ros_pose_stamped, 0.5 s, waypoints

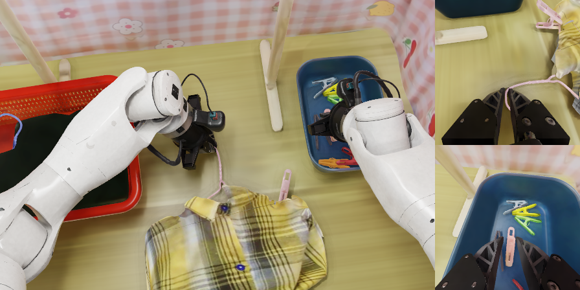R 588 -173 38, 46 22 -86, 44 -90 0, 25. L 488 57 15, 5 -42 -91, -99 -14 1, 5. Camera 103 -35 1057, 35 7 -93, 20 -98 0
right_pose: {position: {x: 0.5876, y: -0.1732, z: 0.0377}, orientation: {x: -0.939, y: -0.217, z: -0.261, w: 0.059}}
right_gripper: {position: 0.0255}
left_pose: {position: {x: 0.4876, y: 0.0569, z: 0.0149}, orientation: {x: 0.739, y: -0.639, z: 0.160, w: 0.142}}
left_gripper: {position: 0.0053}

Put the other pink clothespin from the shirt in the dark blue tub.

right_pose: {position: {x: 0.5094, y: -0.1493, z: 0.1058}, orientation: {x: -0.960, y: -0.126, z: -0.247, w: 0.036}}
right_gripper: {position: 0.0266}
left_pose: {position: {x: 0.4870, y: 0.0563, z: 0.0150}, orientation: {x: 0.739, y: -0.639, z: 0.160, w: 0.141}}
left_gripper: {position: 0.0000}
